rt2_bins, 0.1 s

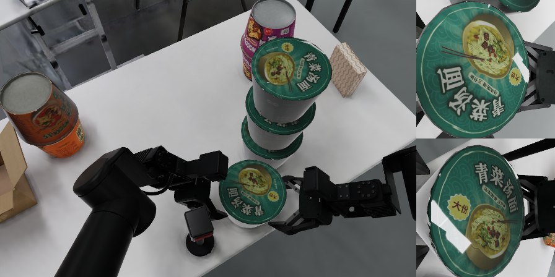R 362 -142 36, 46 63 -62, 81 -59 0, 81. L 427 -51 43, -35 -56 -75, -84 54 0, 74. Camera 234 87 781, 41 -21 -89, -46 -89 0

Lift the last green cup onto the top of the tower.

0 129 130 128 128 129 128 78 126 124 128 128 128 128 79
